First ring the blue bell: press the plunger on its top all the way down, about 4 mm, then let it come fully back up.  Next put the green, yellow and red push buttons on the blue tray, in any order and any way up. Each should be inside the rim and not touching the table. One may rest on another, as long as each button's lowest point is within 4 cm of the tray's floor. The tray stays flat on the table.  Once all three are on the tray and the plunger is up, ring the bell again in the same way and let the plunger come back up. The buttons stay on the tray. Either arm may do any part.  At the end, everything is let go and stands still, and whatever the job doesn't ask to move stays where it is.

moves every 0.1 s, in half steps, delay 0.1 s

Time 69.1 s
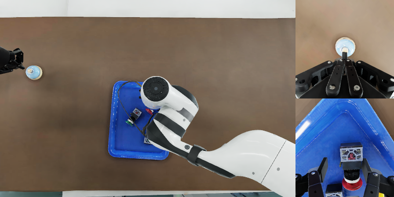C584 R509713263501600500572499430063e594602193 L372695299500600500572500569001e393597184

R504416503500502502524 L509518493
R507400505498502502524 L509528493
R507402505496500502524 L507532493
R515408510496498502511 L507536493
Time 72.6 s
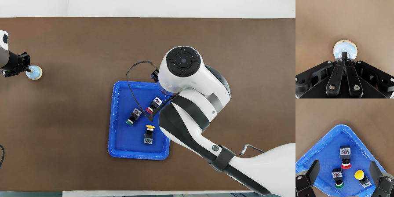C584 R520682272500600499571499430087e598594185 L372705299499600499572501569001e393600187

L507512493
L507512493
L507490493
L507468493
L507436493502498498540
L507404493502498498540
L507380491500500498540
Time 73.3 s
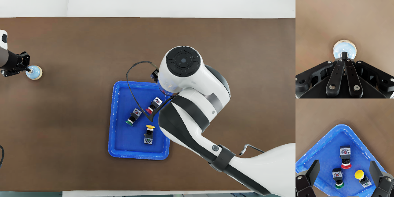C584 R520681272500600499571499430087e598594185 L372703299500600500572500569007e393599186

L506366487498500498540
L504396485498500500540
L504430485498500500540
L502464486496498500534
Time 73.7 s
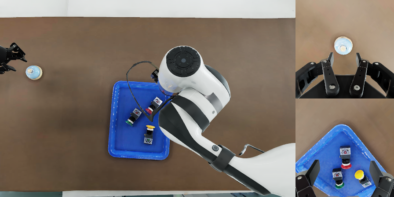C584 R520681272500600499571499430087e598594185 L373689300500600502572499569059e393596183

L502480486496498500522
L500482486496498500509
L501482488
L501482488
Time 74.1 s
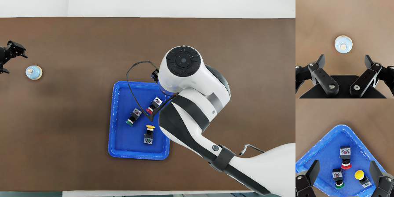C584 R521681272500600499571499430087e598594185 L373687299500600501573499569087e393595182

L499482492
L499486494
L500492496
hold
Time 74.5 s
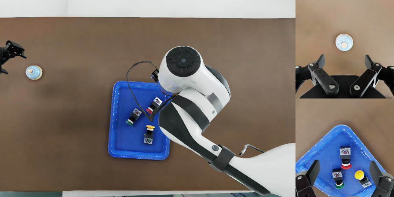C584 R520682272500600499571499430087e598594185 L373685298501600500572499569087e393595182

hold
L498504498
L498504498
L496504499
L498504498
L498504498
L498504498
hold
